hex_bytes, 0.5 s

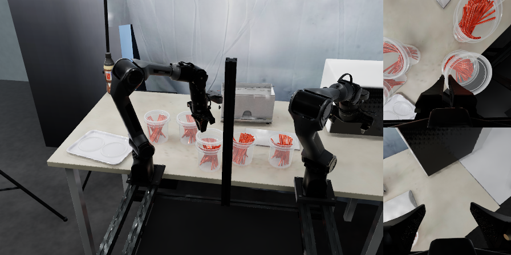R 574 644 1089, 38 81 44, 76 0 -65, 100. L 40 679 1123, 10 99 5, 51 -1 -86, 9. Camera 836, 0 52 86, 100 0 0

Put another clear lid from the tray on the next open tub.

8008008008008008000007FF7D9843800800800FFF
